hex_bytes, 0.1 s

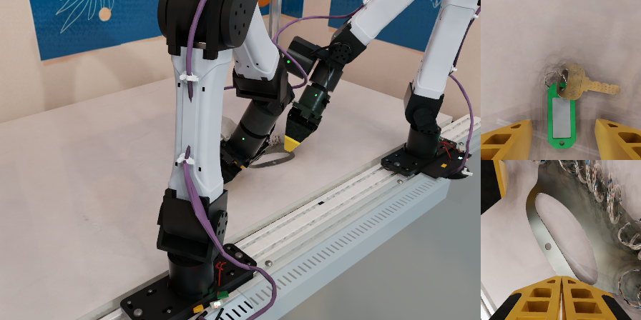R 108 482 887, -45 82 -35, 16 46 87, 0. L -26 496 797, -40 89 23, 52 1 85, 48. Camera 512, 0 50 86, 100 0 0

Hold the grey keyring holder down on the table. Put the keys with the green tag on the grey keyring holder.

8008008007F37F77FFFFF7FD8008048008008007CD
